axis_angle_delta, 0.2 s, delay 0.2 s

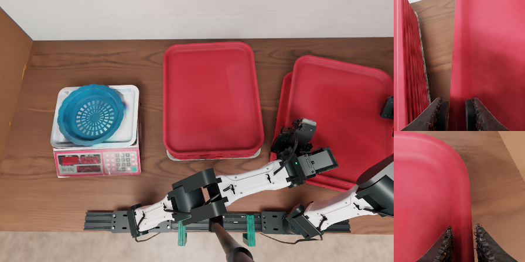R 393 -593 147, 70 -29 -65, -25 -96 16, 15. L 284 -226 156, 83 -12 -54, -24 -96 -16, 14. Camera 32 45 916, 31 2 -95, 1 -100 -2

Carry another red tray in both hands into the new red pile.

right position: 0.0 0.4 -5.8; rotation: 0.50 0.13 0.86 0.7; gripper: 0.0
left position: 0.1 0.0 -6.7; rotation: 0.75 -0.60 0.26 1.8; gripper: 0.0
